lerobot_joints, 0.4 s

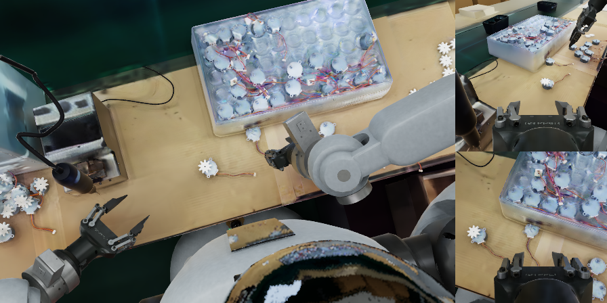R joints -161 -41 80 143 119 1 68, 256 -123 107, 35 11 -93, 31 -95 0, 50. L joints 141 -56 -66 -131 -19 2 49, 199 208 138, 45 -68 -58, -83 -56 0, 64. Camera 97 34 1014, 19 -5 -98, -25 -97 0
{"right_j1.pos": -160.8, "right_j2.pos": -40.8, "right_j3.pos": 80.3, "right_j4.pos": 143.3, "right_j5.pos": 119.1, "right_j6.pos": 0.8, "right_j7.pos": 67.9, "right_grip.pos": 50, "left_j1.pos": 141.1, "left_j2.pos": -56.3, "left_j3.pos": -65.8, "left_j4.pos": -130.5, "left_j5.pos": -19.0, "left_j6.pos": 2.1, "left_j7.pos": 49.3, "left_grip.pos": 62}

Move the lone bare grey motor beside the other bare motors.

{"right_j1.pos": -163.4, "right_j2.pos": -53.2, "right_j3.pos": 84.5, "right_j4.pos": 139.1, "right_j5.pos": 130.3, "right_j6.pos": 18.2, "right_j7.pos": 75.3, "right_grip.pos": 49, "left_j1.pos": 137.9, "left_j2.pos": -54.6, "left_j3.pos": -58.5, "left_j4.pos": -133.3, "left_j5.pos": -15.1, "left_j6.pos": 5.4, "left_j7.pos": 45.6, "left_grip.pos": 61}
